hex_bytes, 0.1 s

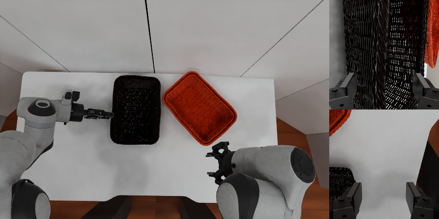R 154 786 -54, -38 92 -6, 5 -4 -100, 47. L -239 1008 136, 89 46 -4, 46 -89 -1, 60. Camera 1101, 0 99 16, 100 0 0

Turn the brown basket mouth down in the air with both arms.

8008008008008008007278017FF8228008067F772B
